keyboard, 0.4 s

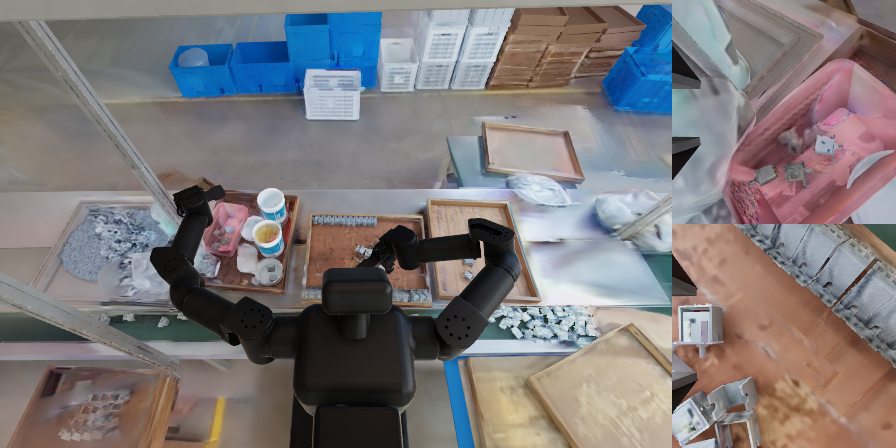R 154 1136 567, 0 99 11, -65 -8 76, 58. L -601 1045 739, -34 92 21, 55 37 -75, 38. Camera 1274, -2 83 56, 100 2 0

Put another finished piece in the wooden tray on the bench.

R> f21 w2
